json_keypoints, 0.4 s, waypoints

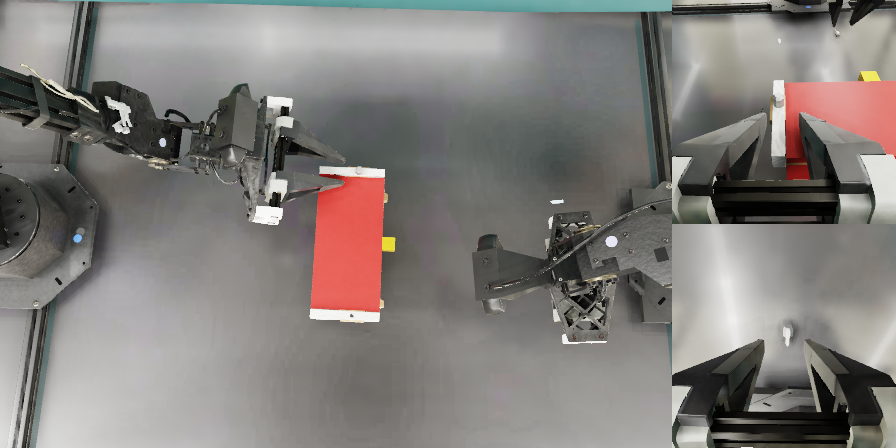R -51 -276 44, 0 -23 -97, 100 5 -1, 30. L 76 36 107, -3 -97 -24, -100 3 0, 24. Camera -173 14 812, 25 2 -97, 3 -100 -1
{"right": {"points": [-51.3, -248.3, 160.3, -76.0, -277.6, 43.9, -26.2, -275.0, 43.3]}, "left": {"points": [79.7, 152.7, 135.9, 54.1, 36.9, 107.4, 98.1, 35.5, 107.4]}}

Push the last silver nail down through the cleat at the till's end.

{"right": {"points": [-50.9, -254.1, 148.2, -72.6, -287.2, 32.3, -23.6, -283.3, 32.4]}, "left": {"points": [80.1, 153.1, 137.4, 54.5, 36.8, 110.3, 99.6, 35.6, 110.4]}}
